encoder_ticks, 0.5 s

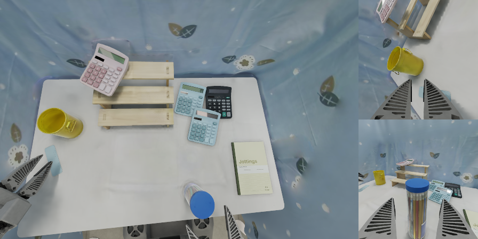R joints -131 -2 -3 -128 -8 29 11, 233 -112 170, 92 30 -26, 32 -95 0, 113. L joints 103 42 -25 -121 18 8 -22, 428 413 95, 78 -10 -62, -60 -40 -69, 30. Camera 393 -4 663, 27 -9 -96, -7 -99 8
554,2027,2016,596,1961,2376,2170,113,3218,2530,1767,676,2252,2141,1795,30

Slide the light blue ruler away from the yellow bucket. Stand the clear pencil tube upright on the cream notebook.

555,2027,2016,596,1961,2376,2170,113,3167,2639,1825,776,2356,2095,1810,13
